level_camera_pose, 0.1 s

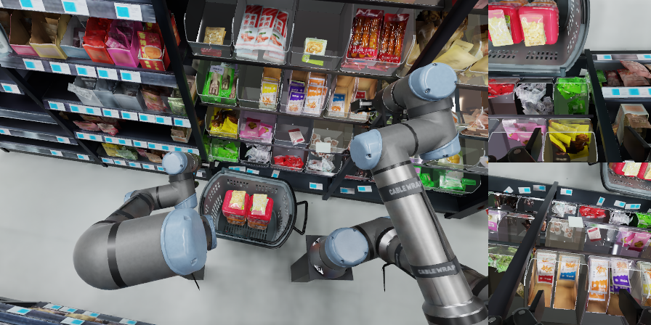R 384 676 540, 3 88 47, -100 2 2, 82. L -200 1017 537, 9 88 46, -99 1 17, 88. Camera 1775, -1 88 47, 100 1 0
R596669385503588547400502502082 L450754384509588546401501517088

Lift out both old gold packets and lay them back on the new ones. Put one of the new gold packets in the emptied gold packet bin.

L454760392512589543402505518088
